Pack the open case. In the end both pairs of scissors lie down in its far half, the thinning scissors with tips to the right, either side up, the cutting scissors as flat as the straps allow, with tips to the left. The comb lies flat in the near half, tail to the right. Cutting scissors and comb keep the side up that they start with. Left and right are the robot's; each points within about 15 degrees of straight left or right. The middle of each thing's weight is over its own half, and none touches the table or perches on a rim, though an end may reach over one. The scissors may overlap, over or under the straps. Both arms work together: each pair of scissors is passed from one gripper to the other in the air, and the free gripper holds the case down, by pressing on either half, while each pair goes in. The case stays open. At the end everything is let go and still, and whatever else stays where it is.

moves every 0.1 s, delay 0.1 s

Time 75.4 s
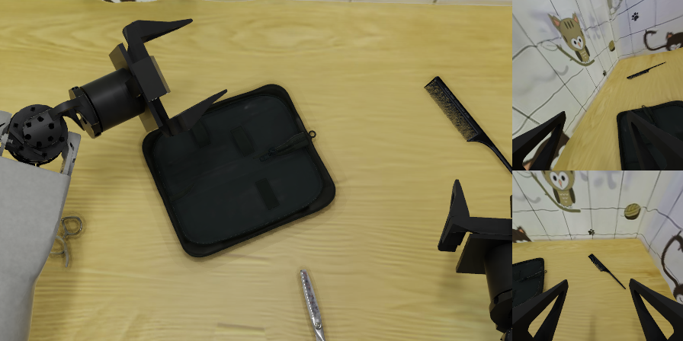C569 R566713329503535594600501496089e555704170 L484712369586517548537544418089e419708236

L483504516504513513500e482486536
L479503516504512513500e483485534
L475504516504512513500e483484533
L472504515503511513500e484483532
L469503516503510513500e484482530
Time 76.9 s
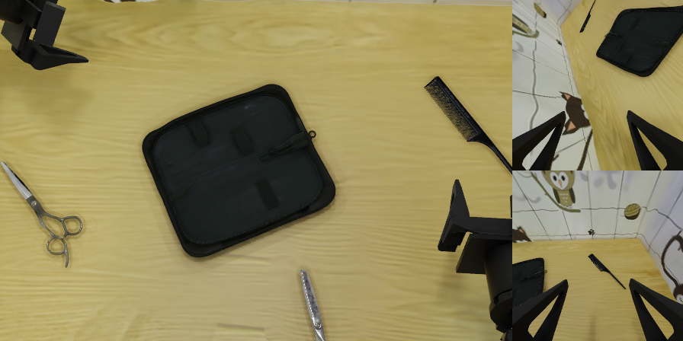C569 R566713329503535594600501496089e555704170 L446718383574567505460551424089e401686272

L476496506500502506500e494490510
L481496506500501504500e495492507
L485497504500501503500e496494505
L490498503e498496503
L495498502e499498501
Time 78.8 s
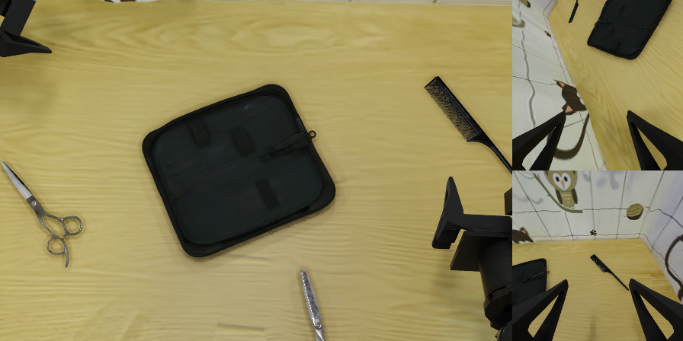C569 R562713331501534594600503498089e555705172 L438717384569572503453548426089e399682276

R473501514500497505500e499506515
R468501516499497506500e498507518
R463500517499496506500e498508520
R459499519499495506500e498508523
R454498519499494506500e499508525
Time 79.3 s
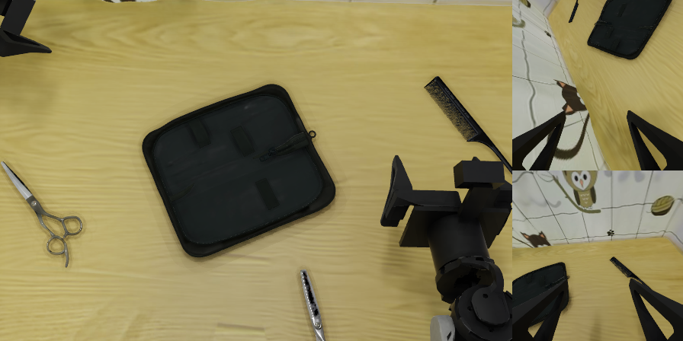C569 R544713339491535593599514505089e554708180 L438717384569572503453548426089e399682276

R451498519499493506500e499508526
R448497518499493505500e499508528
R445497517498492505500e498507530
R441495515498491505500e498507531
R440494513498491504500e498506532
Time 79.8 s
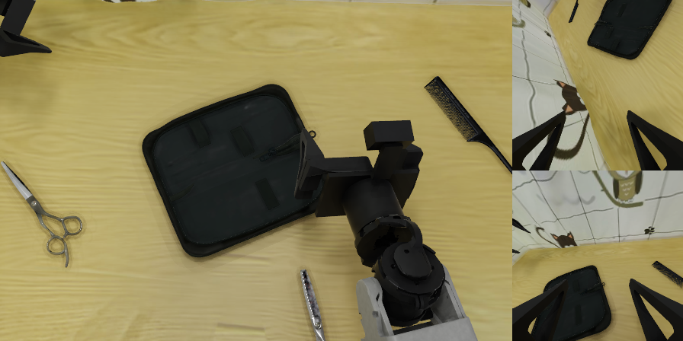C569 R515712347474536590595524517089e553711193 L438717384569572503453548426089e399682276

R438494510498490503500e499505534
R437495507498490502500e499504534
R439496505497490501500e499503535
R439496502497489500500e499502536
R441496499498489499500e499501536
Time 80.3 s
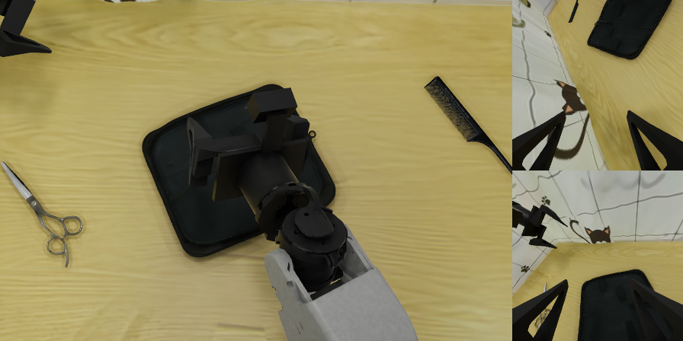C569 R482711349456540581589530534089e552713209 L438717384569572503453548426089e399682276

R443498496498489498500e500500536
R446502493497489497500e500499536
R449503492498489495500e500498536
R454504491499490494500e500497535
R458506489499490494500e500496534
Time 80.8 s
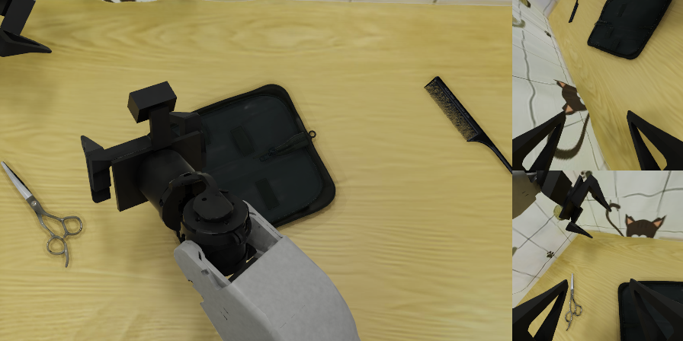C569 R452712344444546569582527550089e552713226 L438717384569572503453548426089e399682276

R462509488498491493500e501495533
R467512488499491492500e501494532
R471513488500491491500e501493531
R477514489499492491500e502493529
R481515490500493491500e502492528
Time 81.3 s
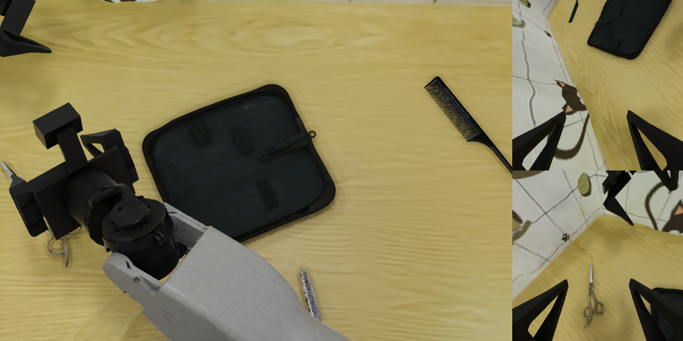C569 R434718335440556557576518562089e552710241 L438717384569572503453548426089e399682276

R485515492501494491500e502492526
R489516493500494491500e502492524
R492516494500495492500e502492522
R495515496501496492500e502493520
R497514497501496493500e502493518
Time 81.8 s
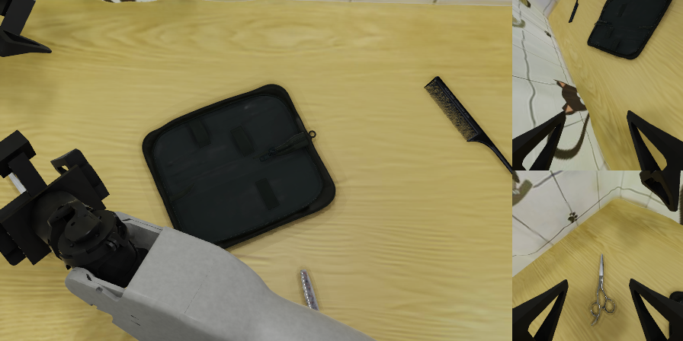C569 R427727330443565551571508570089e553707251 L438717384569572503453548426089e399682276

R498513498501497494500e501494515
R500511500501498494500e501495513
R501510500500498495500e501495511
R501506500500499497500e501496508
R501503501e501498505
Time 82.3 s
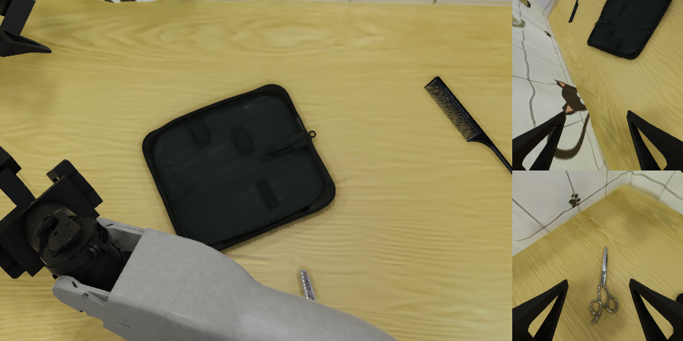C569 R425732328446569548568502573089e554705257 L438717384569572503453548426089e399682276

R502502501e501499502
R502502501
R502502501
hold
hold
R499511505499499500479
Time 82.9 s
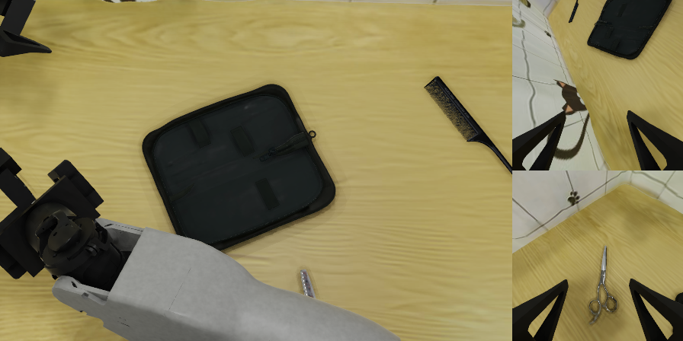C569 R426732328447570548568501573089e554704259 L438717384569572503453548426089e399682276

R497520508497499502479
R497528513497499502468
R497529514496499503479e501492517
R497522510498499502491e501492516
R499513508
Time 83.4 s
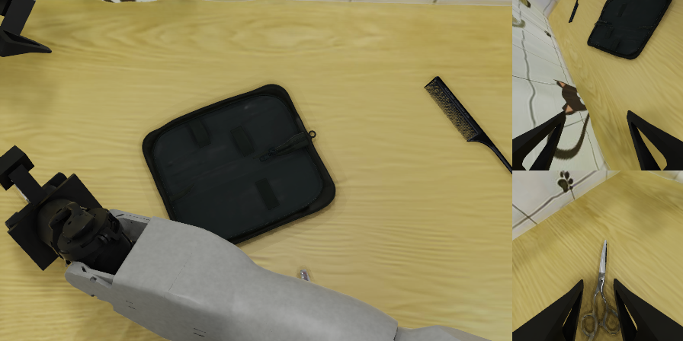C569 R424746331443571542566509575044e554702262 L438717384569572503453548426089e399682276

R499507506
R498507501
R498507500
R498505500
R497505500
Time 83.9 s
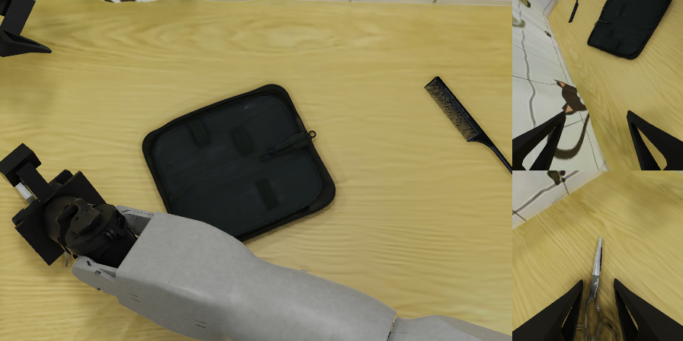C569 R424748334443569544567508574045e554701264 L438717384569572503453548426089e399682276

R498507499e499497506
R500506499e500497506
R501505498
R501504499
R501504498
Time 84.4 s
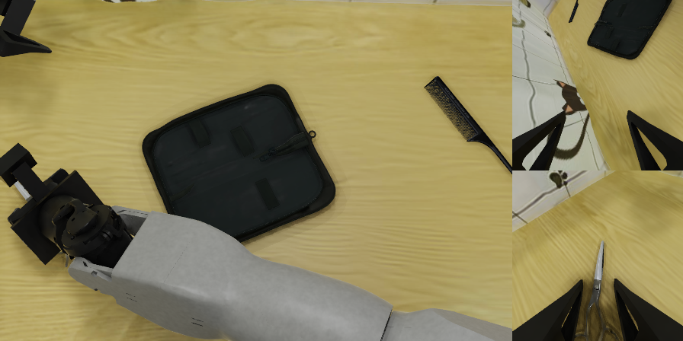C569 R423748334442568545566507575045e554700266 L438717384569572503453548426089e399682276

R501504498
R501504498
R500504498
R501504498
R501504499
R500504499
R500504498
R501504498
R501504499
R501505499
R501506499
R501506498499500499460
R501506498499500499460
R501506497499500499471
R504507501500501498490
R505507501500501498490
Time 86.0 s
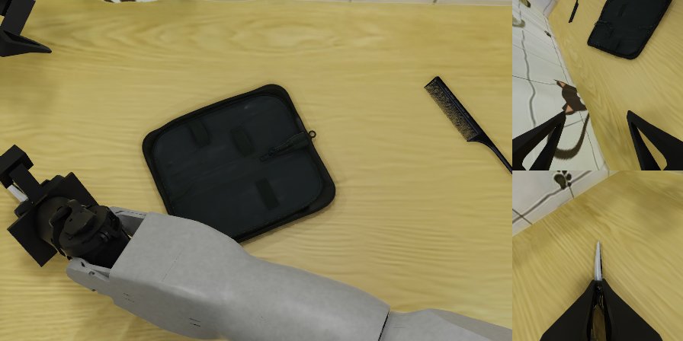C569 R422748333441568543565509575011e554700266 L438717384569572503453548426089e399682276

R505506501500501498490
R505507500
R504507500
R504506500
R505506500
R505507500
R504507500
R504506500
R504506500
R504506500
R505507500
R504507500
R504506500
R504506500
R504494501
R504482501
R509468514505498498490
R513457529511496499490
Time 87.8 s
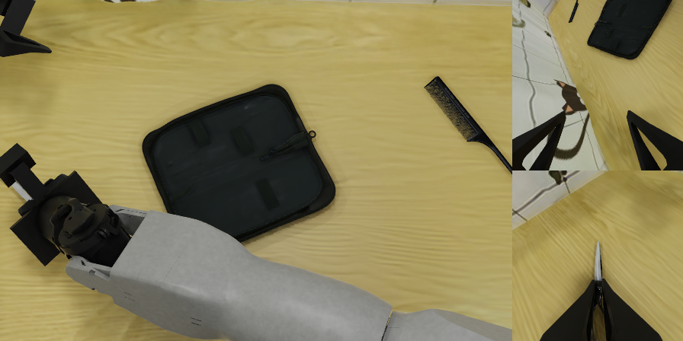C569 R425746333444571543566506575011e556698268 L438717384569572503453548426089e399682276

R519462548516495498490
R524471560519495498490e525471541
R527480561519494497490e525469539
R529484559519494496490
R528481560519495496490
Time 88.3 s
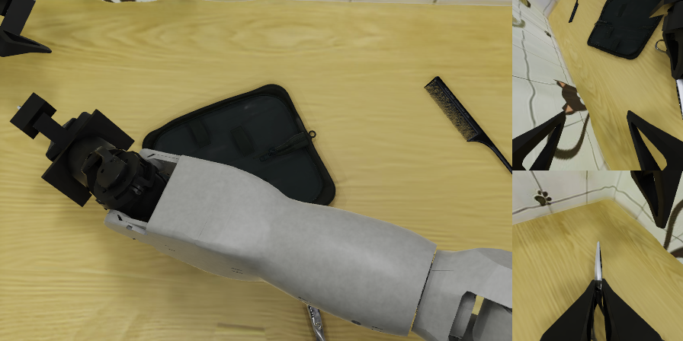C569 R437735357443560556557480580011e566688282 L438717384569572503453548426089e399682276

R526480558518494497490
R522480554517494497490
R521481550516495497490
R514485534511496498490
R508489521507497499490
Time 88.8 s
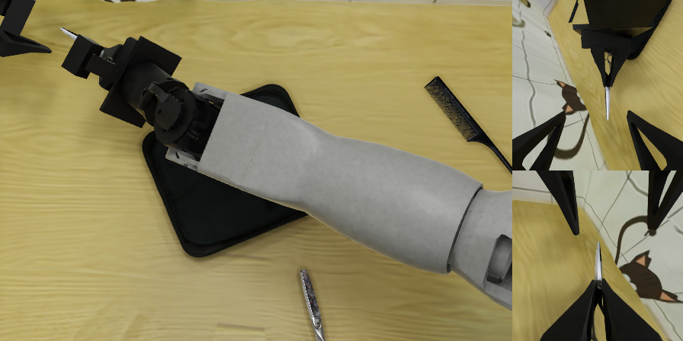C569 R451729383442548566548454575011e573678291 L438717384569572503453548426089e399682276

R500491508504498501490
R496495501
R494496497
R494495497
R494495498
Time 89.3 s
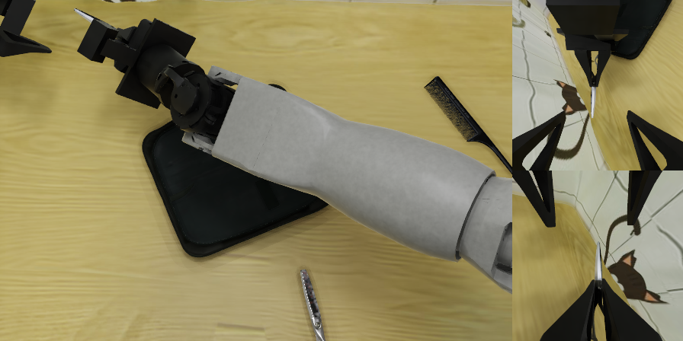C569 R452729384442546567548453574011e574677293 L438717384569572503453548426089e399682276

R494495498
R494494498
R494494498
R494495498
R495496498
R496497498
R498498498
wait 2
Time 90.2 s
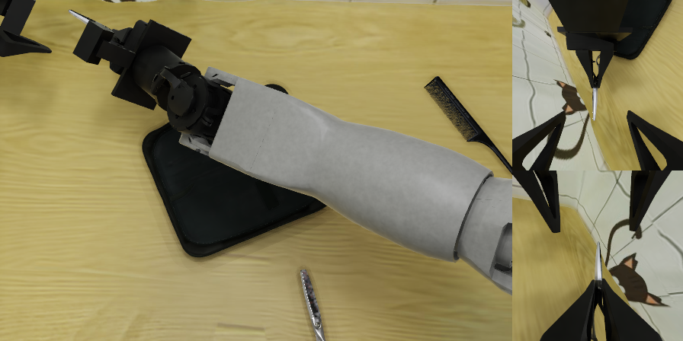C569 R450728383441546566547453574011e574677293 L438717384569572503453548426089e399682276

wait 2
L504508503
L509515506500501501500
L512519508500501501485e502495509
L518519508500501500485e502494509
L510512507500501500474
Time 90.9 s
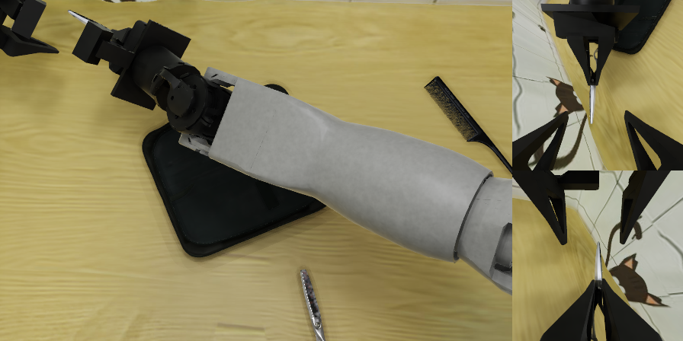C569 R450728383441546566547453574011e574677293 L442725386568574500451546426074e400681278

L504507507500500500482
L503504505500499500473
L504502503500500500482e496495502
L502501501500500500460e494495501
L500499501501500500464
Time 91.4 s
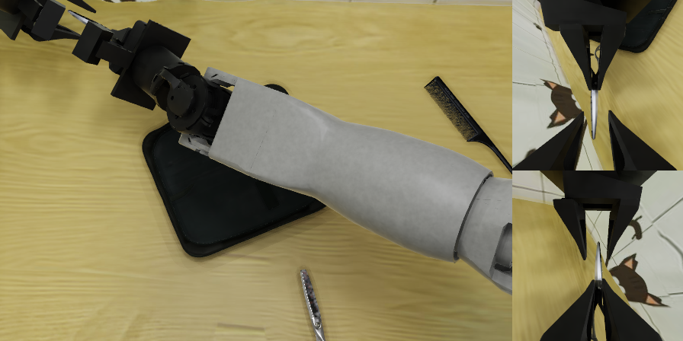C569 R450728383441546566547453574011e574677293 L445728387567574499450545426021e401680280

L499498502501499499479
L498499501500499499491
L499499501500499499491
L499499501500500500491
hold
L499499501
L499499501
L499499501
hold
L499499501
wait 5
R500500500500499500524
R500500500500499500524
R500500501500500500519
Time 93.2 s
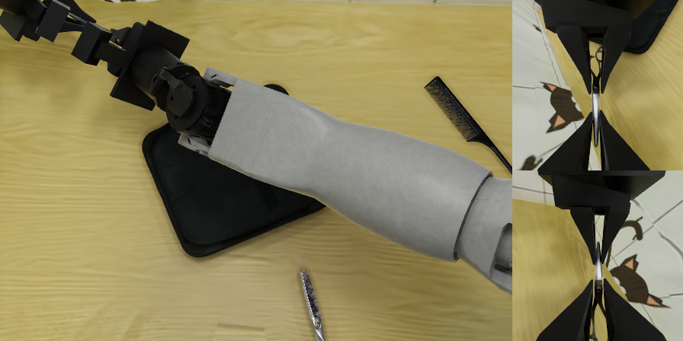C569 R450728383440545566547453575031e574677293 L444728388568574500451546426010e401680280

hold
L502500500
L502501499
L502500500
R507490490
R514481479
R522483465496503501500
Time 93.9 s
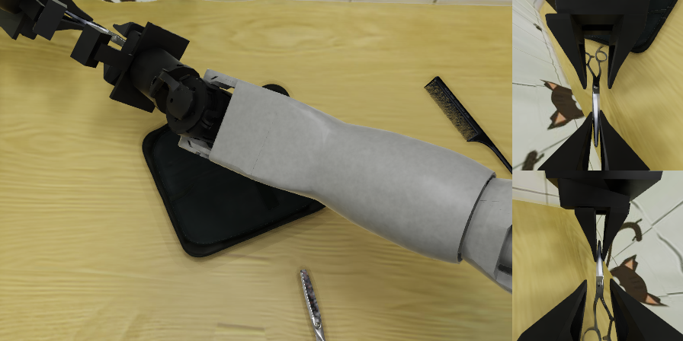C569 R451724379439545566546453575033e577678291 L444727388568574501451546426010e401679280

R529491461492508501500
R528510454487511502492 L508503492497496499491e492502492
R523523450483512503492 L515504484494493498491e490506485
R521529449482513503486 L524507472489489497491
R520527450483514504491 L531514462485485496491
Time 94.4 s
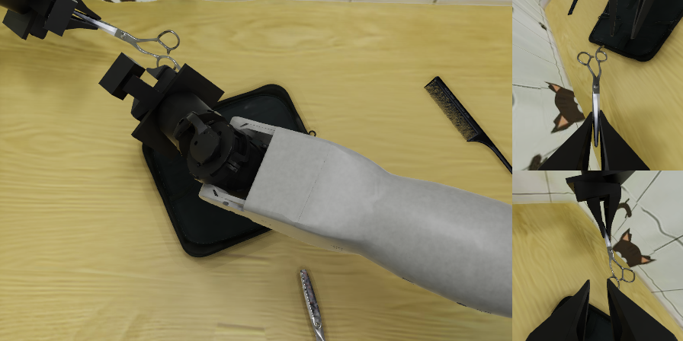C569 R464725360452557567564470571020e589685278 L449725385569573503460541418010e399681276

R519523450483514504489 L536519456483484496491
R521524451483514504493 L536518455483485496491
R521525449482514504490 L536515457484484496491
R521526447482514503495 L536511459485484495491
R517521455485511503500e507514466 L534511461486485495491
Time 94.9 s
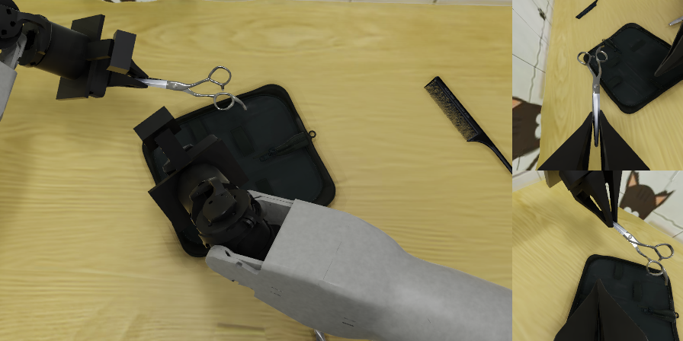C569 R473734340464571561582492557000e591697260 L465731365572570504490515402010e397691260

R512517463488508503500e507509475 L532512463486487496491
R507517482494504501500 L524510473490491497491
R503519498 L518506482494495497491
R501519501 L507502492498497498491
R501517500 L503500497
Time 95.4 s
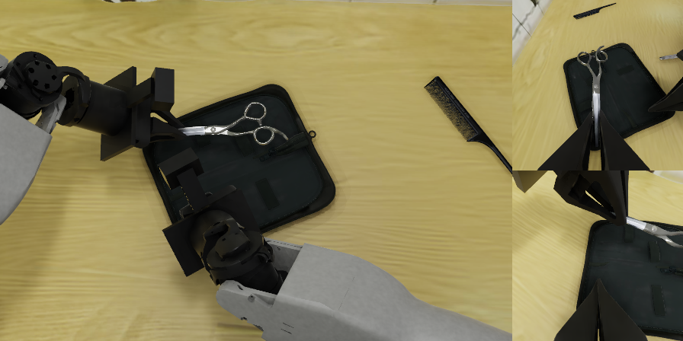C569 R477744331467576556586500551000e592700251 L475737352574568503505499400010e399696250

R500514497 L501498500
R501512497
R502510497
R503510495
R502509494
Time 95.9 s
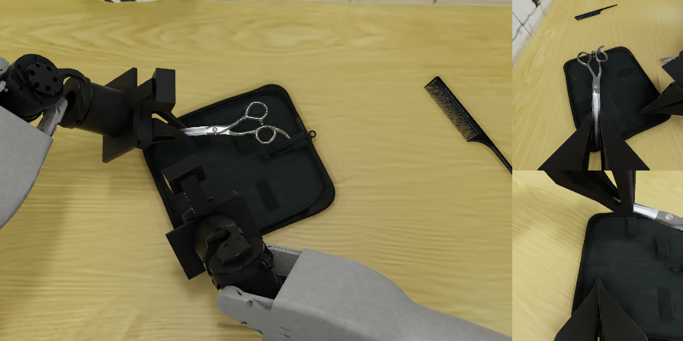C569 R477747331466575557586500551000e592701250 L475736353574567504506499400010e399697249

R502508495
R502507496
R502507496
R502508496
R502507496
R502506496
R502506496
R502506496
R502506496
R502506496
R502506496
R502506497
R501505497
R501505497
R501505497
R502505497
R501505497
R501505497
R502505497
R502505497
R501505497
R501505497 L503512506500502500491
R502505497 L507524512500504500491
R502505497 L505521511499503501491
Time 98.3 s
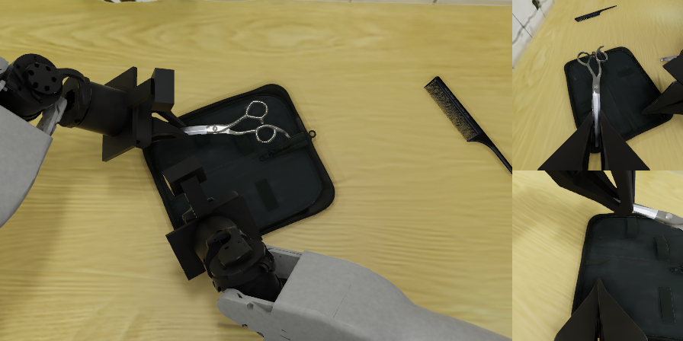C569 R476747331466574558586500551000e592701250 L475740355574567503504500400010e400697250

R501505497 L507509507
R501505497 L504501503
R501505497 L501501503
R501505497 L500502501
R502505497
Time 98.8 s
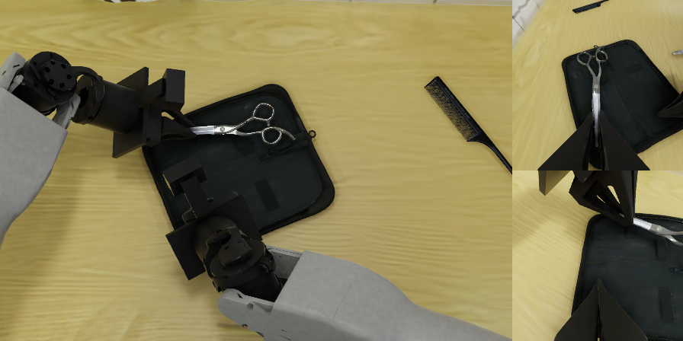C569 R476747331466574558586500551000e592701250 L477743356574567502502500400010e403697253

R501505497 L500501500500501500514
R501505497 L500501500500501500514
R501505497 L501501500499500501511
R502505497 L501500500
R502505497
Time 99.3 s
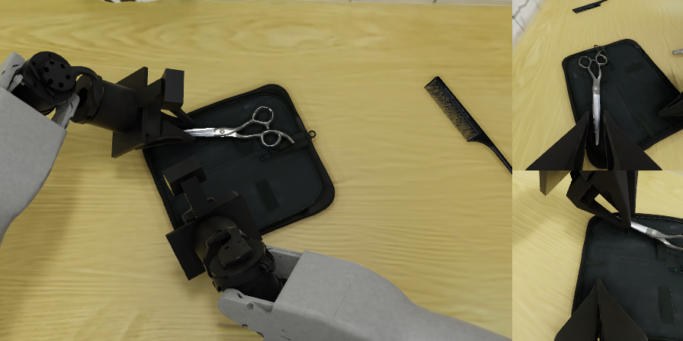C569 R476747331466574558586500551000e592701250 L477743356574567502502500400021e403697253

R501505497
R501505497
R501505497
R502505497
R502505497
R501505497
R501505497
R502505497
R502505497
R501505497
R501505497
R501505497
R502505497
R501505497
R501505497
R500498494 L496490500
R498491490 L493480500
R494481485499499500523 L489467500501501500511
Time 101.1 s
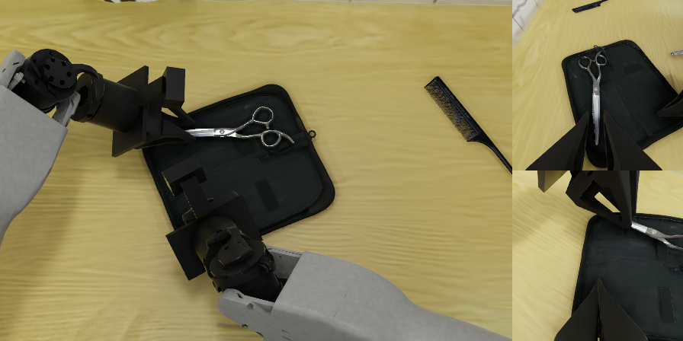C569 R477747329467576557586499551000e592701249 L478740355574567500501499400021e402696254

R489471484500499501523 L484459501501500500511
R490470491501500502540 L485468502501499500526
R491473498502500503540 L490479501501500500521
R494481504502501502537 L496492499500500500511
R496486506502501502519e496502499 L500499498
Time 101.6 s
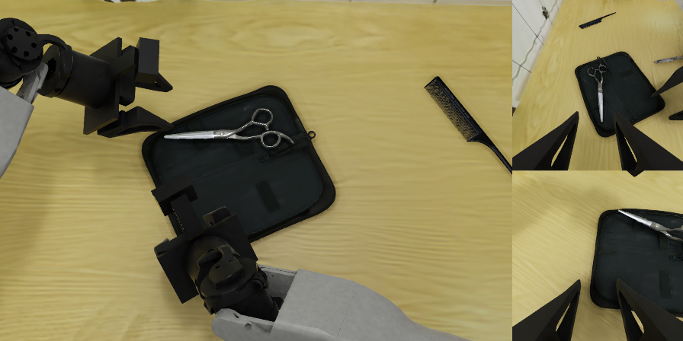C569 R476741322467578554585500552064e592702247 L471726357573568502502501400051e397693254

R495488505502501502506
R495489504502500502500
R495488505503500502500
R496488507503500502500
R497489507503501501500
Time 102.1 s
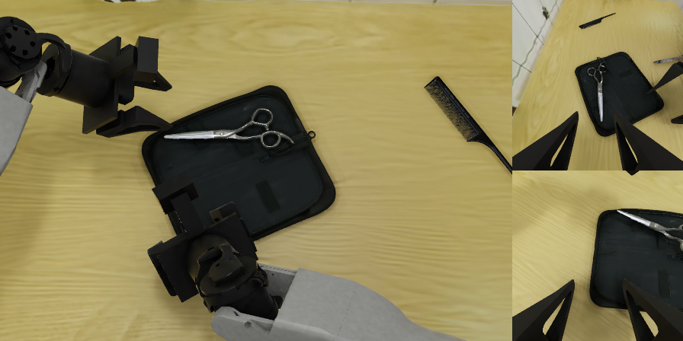C569 R475741322467578553586501552070e591702246 L471726357574568502502500400052e397693254

R496488507503501501500
R496488506503501502500
R496487507503500502500
R497488506
R496488506
R496488506502501502500
